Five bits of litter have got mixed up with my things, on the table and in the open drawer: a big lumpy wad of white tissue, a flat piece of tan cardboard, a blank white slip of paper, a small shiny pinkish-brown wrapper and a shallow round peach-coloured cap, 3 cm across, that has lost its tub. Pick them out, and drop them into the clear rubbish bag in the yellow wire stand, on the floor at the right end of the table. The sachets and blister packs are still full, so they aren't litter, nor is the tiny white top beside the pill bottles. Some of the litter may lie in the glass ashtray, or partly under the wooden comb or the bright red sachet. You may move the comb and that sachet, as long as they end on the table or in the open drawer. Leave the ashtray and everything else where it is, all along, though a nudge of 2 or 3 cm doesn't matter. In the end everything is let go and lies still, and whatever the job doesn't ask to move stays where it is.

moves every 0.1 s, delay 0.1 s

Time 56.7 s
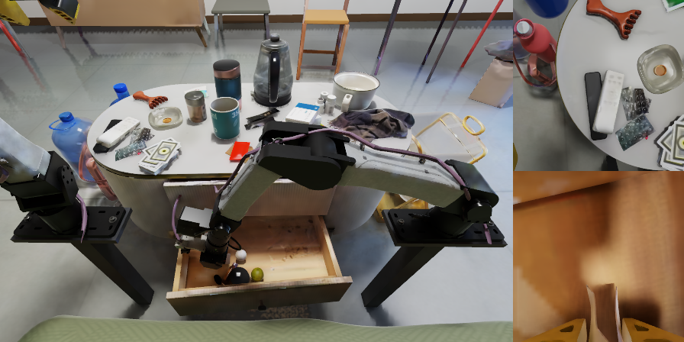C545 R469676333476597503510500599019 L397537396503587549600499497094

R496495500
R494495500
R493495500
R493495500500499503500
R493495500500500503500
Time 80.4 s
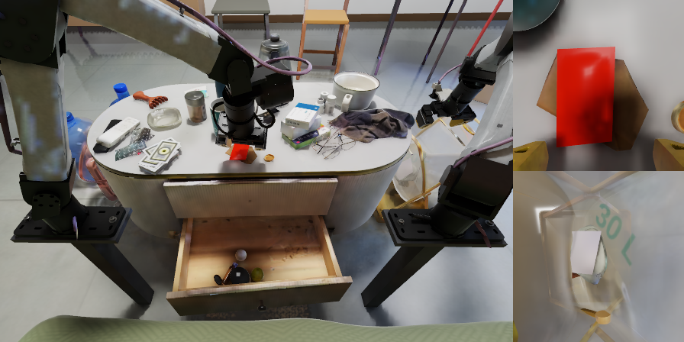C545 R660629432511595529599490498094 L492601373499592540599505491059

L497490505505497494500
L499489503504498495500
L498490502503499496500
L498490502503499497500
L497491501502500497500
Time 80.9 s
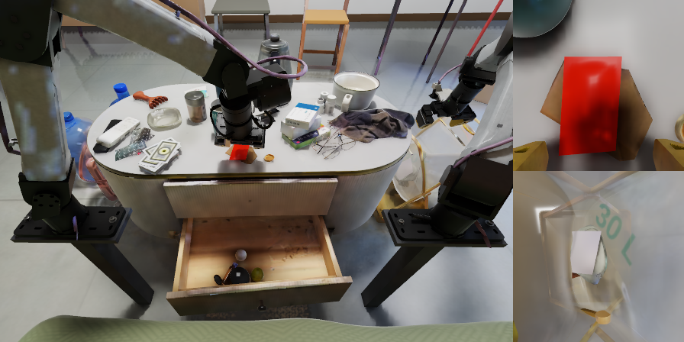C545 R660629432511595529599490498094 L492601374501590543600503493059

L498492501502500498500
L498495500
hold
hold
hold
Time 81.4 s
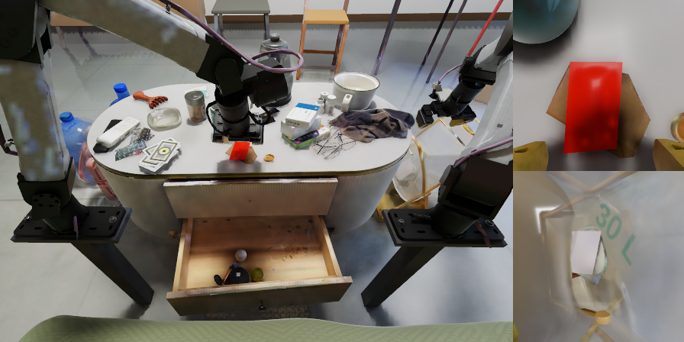C545 R660629432511595529599490498094 L492599374502589545600501493059

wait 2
L499507503501503500495
L497514505502507500500
L497520508503508500500
L501519510503509499500
L506513513503506497500
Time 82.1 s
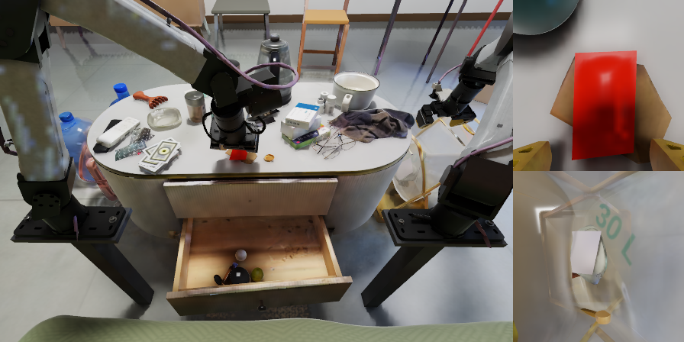C545 R660629432511595529599490498094 L489605374503589545599503488055

L507511513503504497500
L507509511502503498500
L504511508
L502512507
L500514505
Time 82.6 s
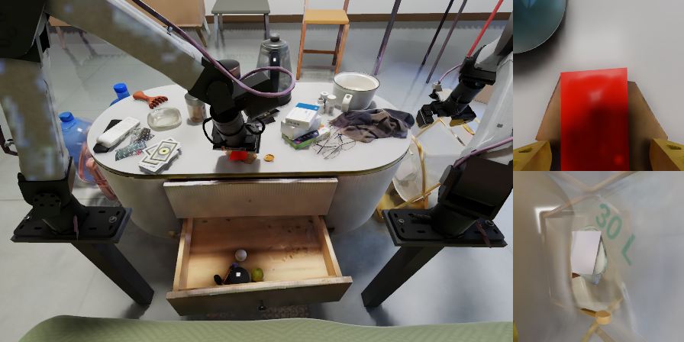C545 R660629432511595529599490498094 L491606377509587548599498485055

L499513504
L498513503499501503500
L497513503499500503500
L497513503499500503500
L497513503498500503495
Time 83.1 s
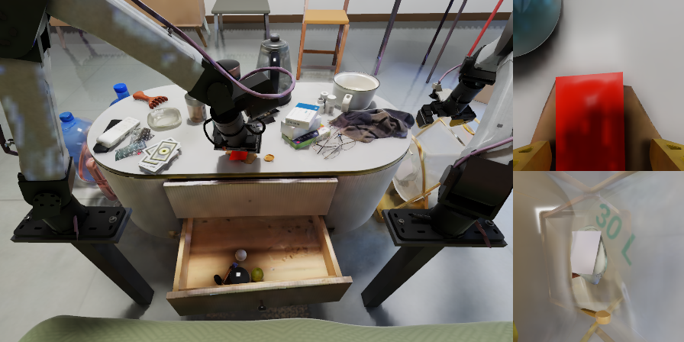C545 R660629432511595529599490498094 L492607377510587548599498485055

L497512502499501503495
L498506501499501502493
L501502499499501501493
L502500499499500500493
L501500500499500500493
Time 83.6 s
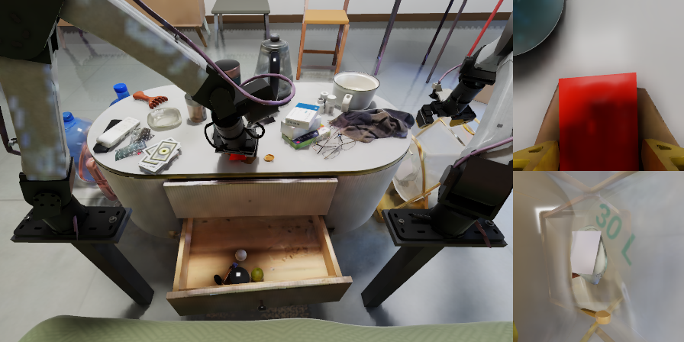C545 R660629432511595529599490498094 L491610378507588547599501484044

L502499500500500499493
L502499499500500500493
L502499499500500500495
L501499500500500500495
L501499500500500499506
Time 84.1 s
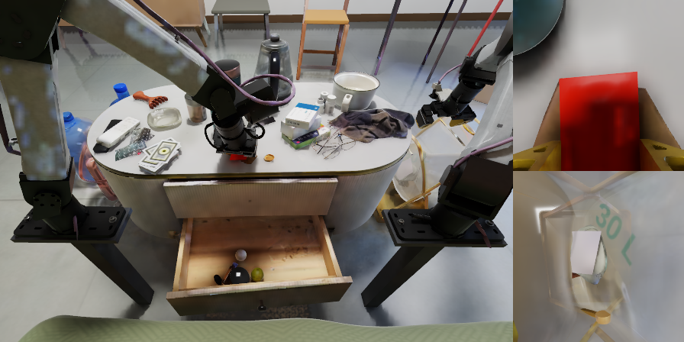C545 R660629432511595529599490498094 L491610378507588547599501484041

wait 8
L501492499
L501485499
L496471499
L492458498500499500500
L470458496500489499500
L450466494499479499500
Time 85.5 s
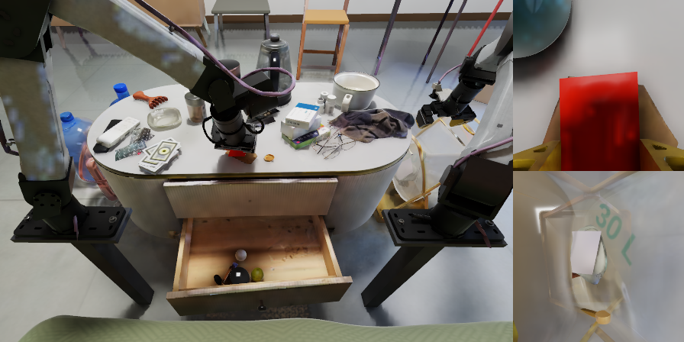C545 R660629432511595529599490498094 L488601377507588547599498488041

L434485492498473501500
L427501491498470503500
L441516492499476504500
L457522494501482503500
L475520498502489501500
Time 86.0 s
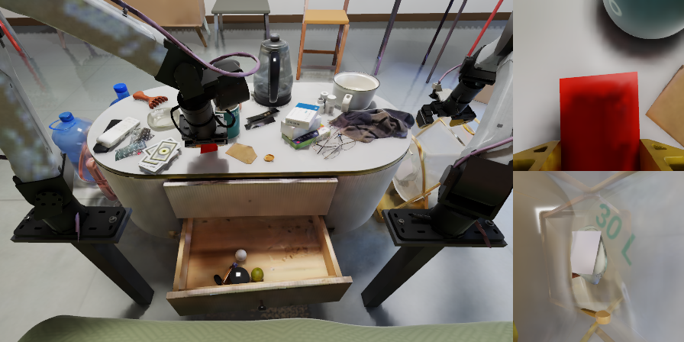C545 R660629432511595529599490498094 L469603374493590543599501513041

L488515502503493500500
L496508505504496499500
L497506505504497499500
L494507504503497501500
L492507503502497502500
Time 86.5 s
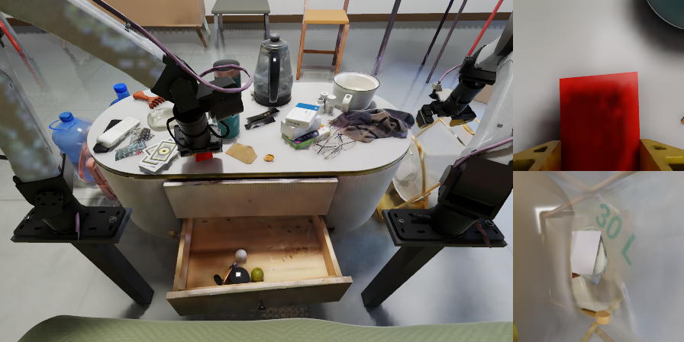C545 R660629432511595529599490498094 L467607374494590544599498517041

L492505503502497503514
L491504502502498503514
L491504502501498503510
L491503502501498504500
L491503501501498504500
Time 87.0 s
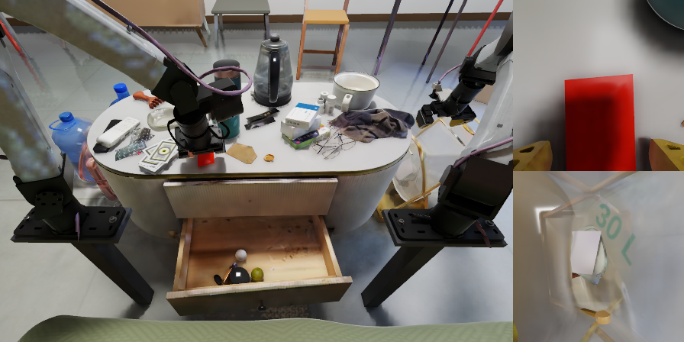C545 R660629432511595529599490498094 L468607374494589544598498517054

L492503500501498503500
L493502500501499503500
L496501500
hold
hold
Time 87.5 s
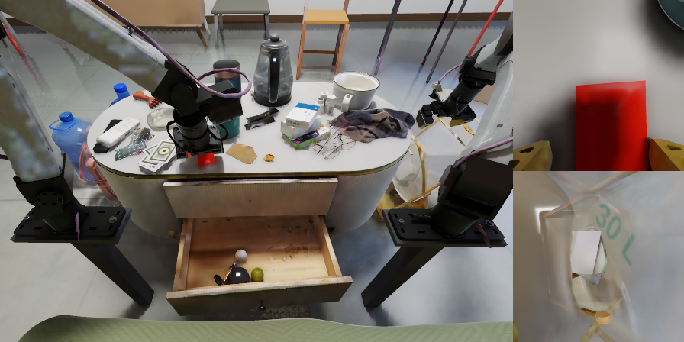C545 R660629432511595529599490498094 L466608375492588546598500519054

hold
hold
hold
hold
hold
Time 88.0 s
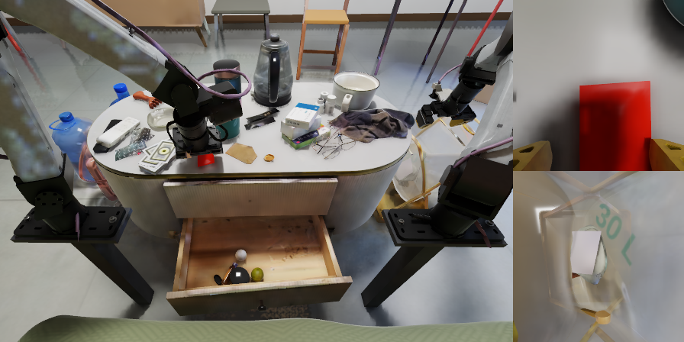C545 R660629432511595529599490498094 L465608375491589546598501519054

R500492500 L501491500
R500485500 L501482500
R500467500 L502462500
R500448501 L504444501
R501422501 L493427503501501496500
R501402501503500498500 L478420503500502498500
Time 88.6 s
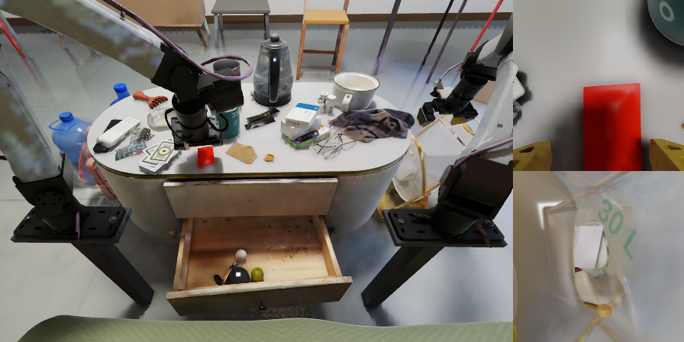C545 R660619432510596527600491498094 L466593376492588547598498519054

R490393495503500498495 L453435503497510501500
R477396485501500499495 L437452503494520503500
R451420468497492501491 L427473502492527505500
R432442459494485502491 L427487501491531505500
R415468452492480502491 L433495501491535504500
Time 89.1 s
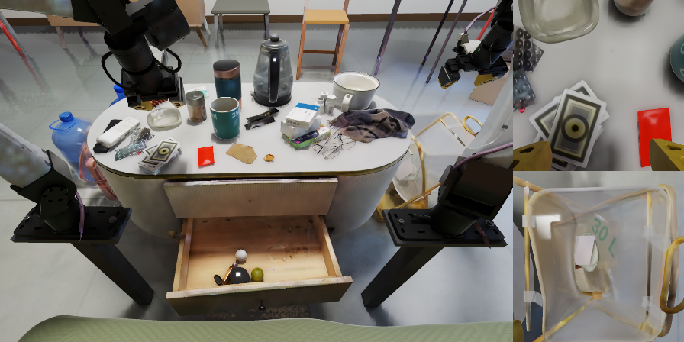C545 R649585426510594531599488504081 L437575381496590544600500508055

R410486451492478502491 L438496502491537502500
R412495451494479501491 L443494503493539501500
R415496454496480501491 L447493504494541499500
R417493456498480500491 L457492504496541498500
R419492458499480500491 L465488507498540496500
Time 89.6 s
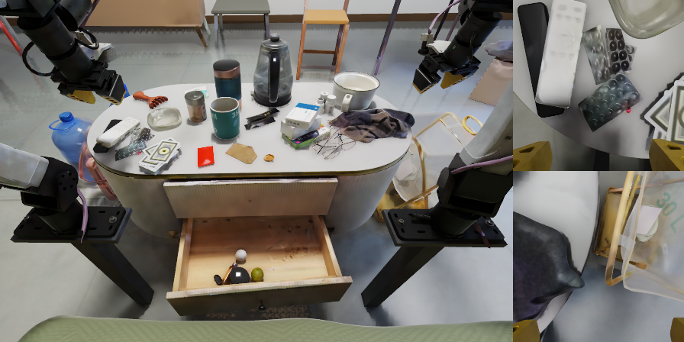C545 R617584410500597525595492530066 L408575382501595531599503487055

R420493457499481500491 L482487509502535496500
R422496455498483500491 L492488508504529496500
R423498452496484499491 L503490505505521496500
R425499451496485499494 L508489506506515496500
R426499451496486499500 L509490507506510496500
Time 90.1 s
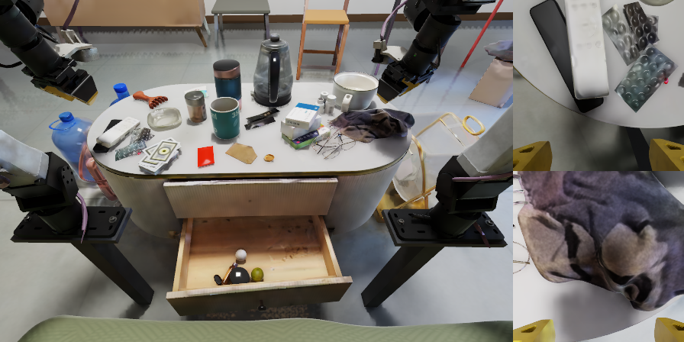C545 R582582394493597522581493559051 L401574383510596525593500462055

R428499451496487499500 L508490507506507496500
R427499455496488499500 L507490508506505496500
R427500459496489499500 L506490508506504496500
R425500468496489499500 L505491507506503497500
R422499477496489499500 L504494505504502498500
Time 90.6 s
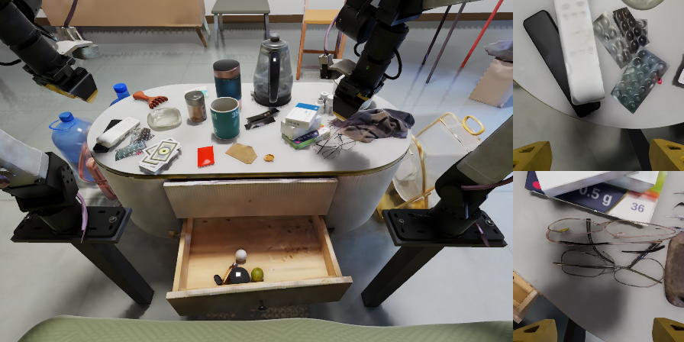C545 R548583377487598514562497578051 L402573384514595527590499457055

R419501484497488499500 L502496504503501499500
R419503487498487499500 L501497503
R431519489498489499500 L500497503
R443533490498490499500 L499498502
R467541493498495499500
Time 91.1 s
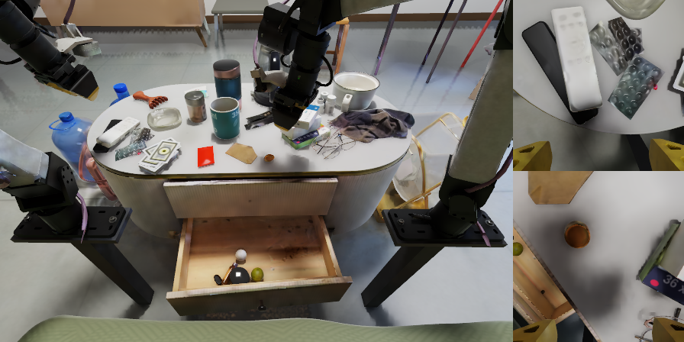C545 R517589372487599508545499589051 L403572385516594529590498456055

R480541497
R489527500
R495520498
R496511498
R497507497
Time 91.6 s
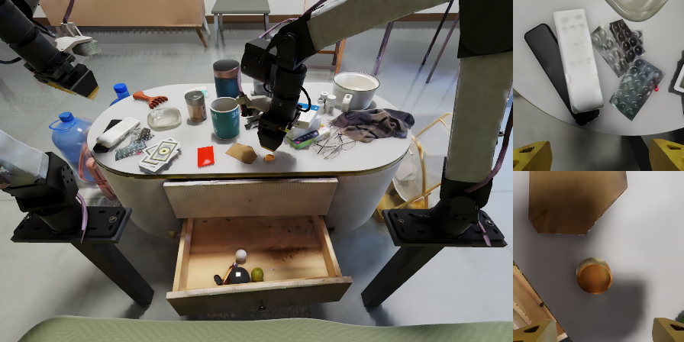C545 R512600373486599507544499590051 L403572385516594530590499456055

R499505496
R501505495
R502506494
R502506494
R502505494
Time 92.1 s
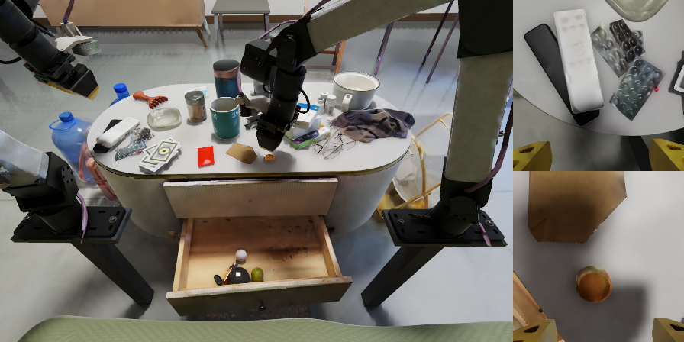C545 R512600373486599508544499590051 L403572385516594530590499456055

R500503496
R500501498
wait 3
R499506499
R497512499
R496518499
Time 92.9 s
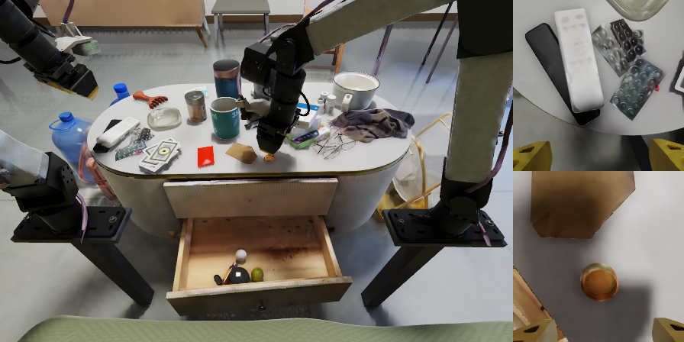C545 R512602372486599507544500590051 L403572385515594529590499456055

R495521499
R495518501
R495514502
R495509503
R496506503
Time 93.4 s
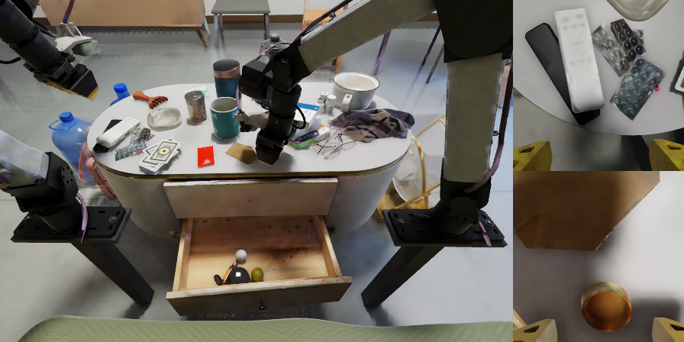C545 R511610371487599506544500590051 L402572385515594529590499456055

R497505502
R498505502
R499504501
R499503501
R499503501
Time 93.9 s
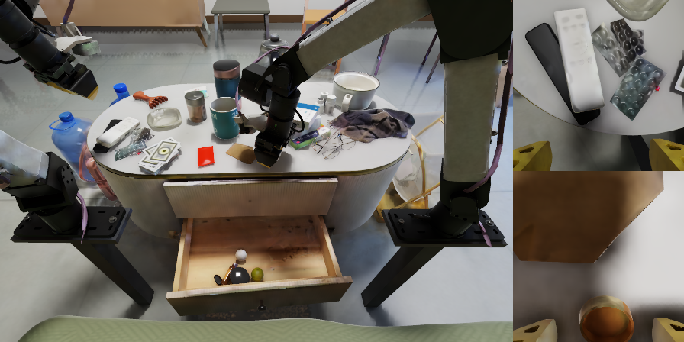C545 R511611371487599507544500590051 L402572385515594529590499456055

R499503501
R499503501501500500495
R499504501501500500495
R500504501501500500492
R500503501501500500492
R501503500500500499492
R502503500500500499492
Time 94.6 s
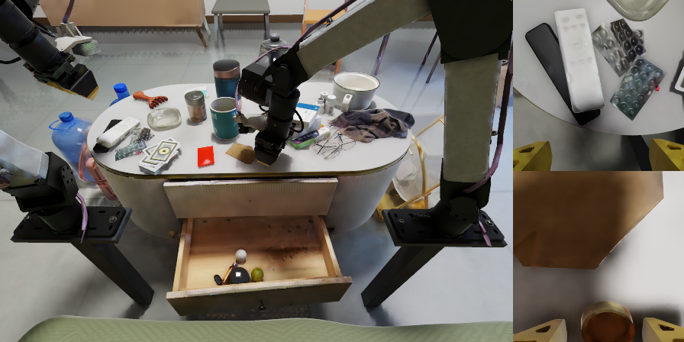C545 R510611372485599507544500590038 L402572385515594529590499456055

R502503499500500499492
R503503499500500499492
R503503499499500498492
R504503498499500498492
R504503498499500498492
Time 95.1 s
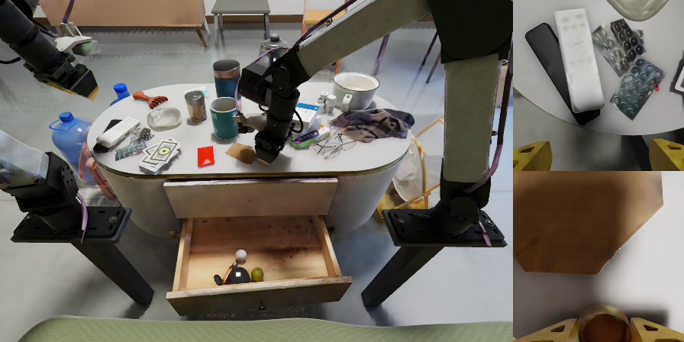C545 R509611372484598508544500590026 L402572385515594529590499456055

R504503498499500498495
R504503498499500498495
R504503498499500498506
R504503498
R504503498
R504503498
R504503498
R504503498
R504503498
R504503498
R504496498
R504488498
R504471498
R503453499
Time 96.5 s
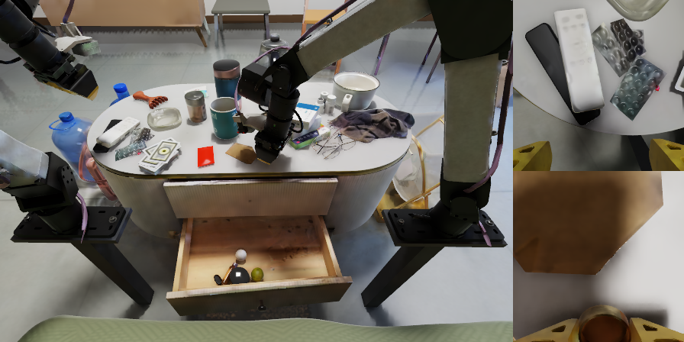C545 R510611371486599507544500590026 L402572385515594529590499456055

R509429504
R516410508
R543416517503506501500
R567429524504511500500
R587455530504514498500
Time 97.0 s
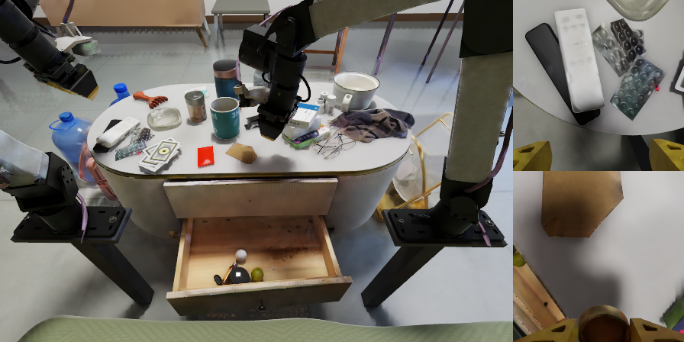C545 R516589376485598509548499587026 L402572385515594529590499456055

R594475529503514497500
R592486528504512497500
R587486530505510498500
R583483532507509499500
R581481534508509500500
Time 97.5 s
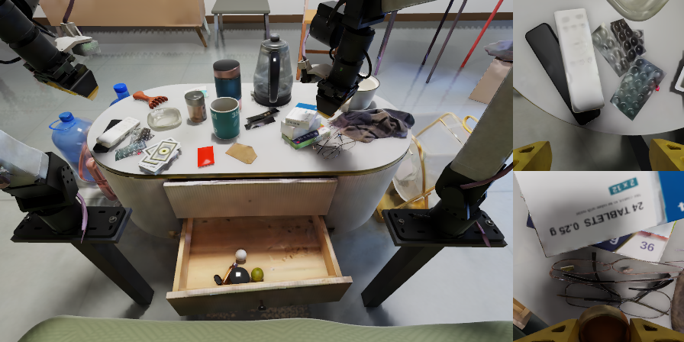C545 R554587388493599511568496573026 L402572385515594529590499456055

R581482534509508500500
R580483534509508500500
R580483534509507499500
R579483534509507499500
R578483535509507499500
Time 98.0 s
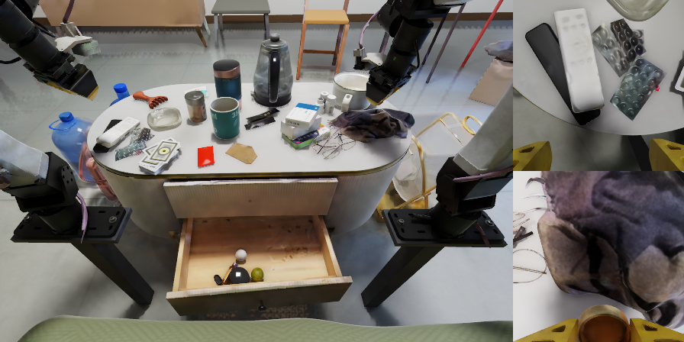C545 R589586401499599517581491557026 L402572385515594529590499456055

R577483539509507499500
R577483541509507499500
R578483541509508499500
R579483540509508499500
R579483538509509498500
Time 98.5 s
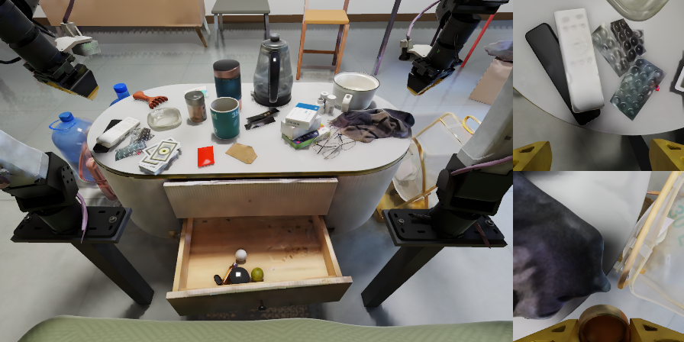C545 R622587415504598521590488541026 L402572385515594529590499456055

R579485537509510498500
R579488536508511498500
R571504531507510499500
R562520526506509499500
R541538516504505500500
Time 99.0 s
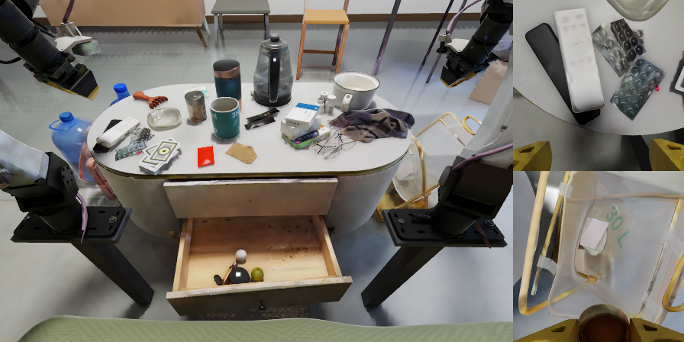C545 R653592428510596526596483524026 L402572385515594529590499456055

R528547515505501499500
R517549513506499499500
R512552511506498498500
R509544511507498498500
R509535512507499498500
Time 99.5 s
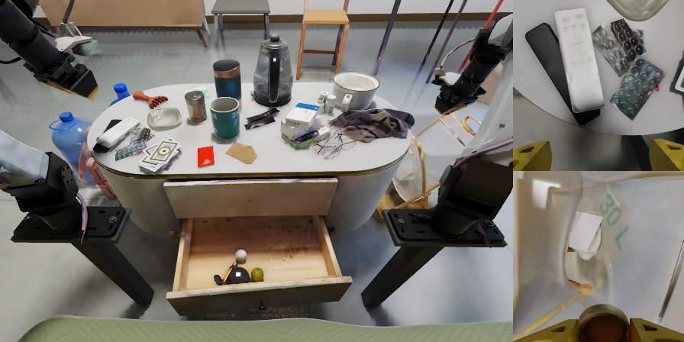C545 R658619428509597523596486522026 L402572385515594529590499456055

R510517513508499497500
R510504514508499497500
R509494512507499498535
R508490509506499499535
R506490507504499499520
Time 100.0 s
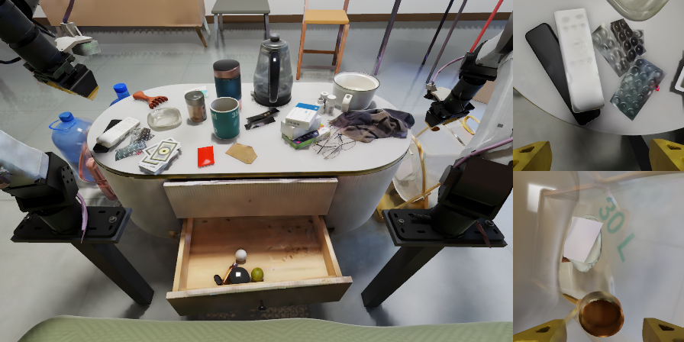C545 R659626430511596527596483522060 L402572385515594529590499456055

R505491505503499500500
R504492504
R505492503
R504492503
R504492503
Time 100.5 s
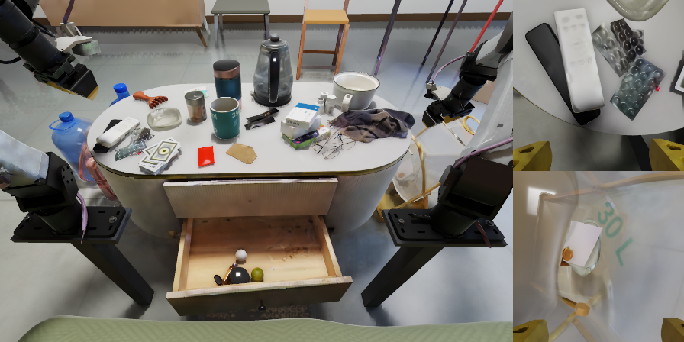C545 R659626431510595528596483522060 L402572385515594529590499456055

R504492503
R503493503
R501494502
R500496501
R500497500
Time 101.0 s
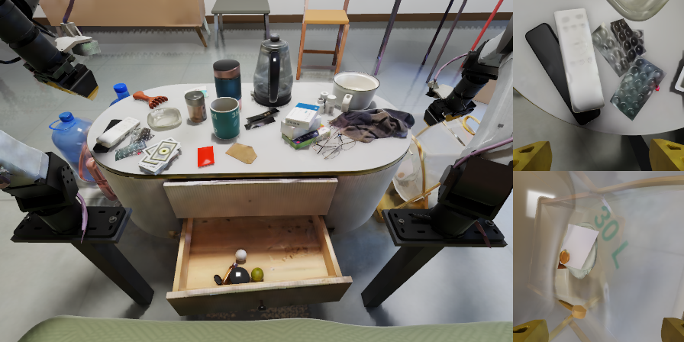C545 R660625432511595529596483522060 L402572385515594529590499456055

R500497500
R500497500
R500497500
R501497501
R501497501
R501497501
R501497501
R500498501
R500498501
R500498501
R501498501
R500498500
R500498501
R500498500
hold
R500498500
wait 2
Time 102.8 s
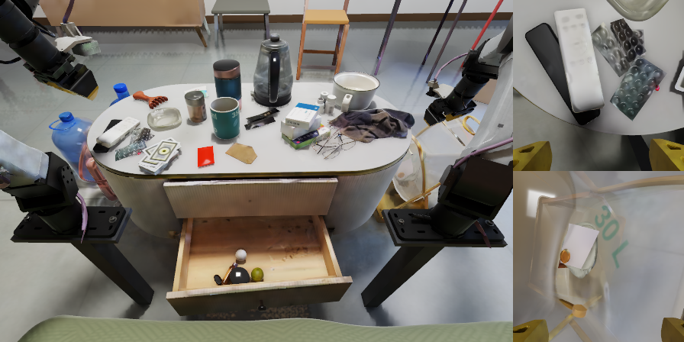C545 R660624432511595529596482522060 L402572385515594529590499456055

hold
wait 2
R500494499
R500487499
R500470499
R500455500
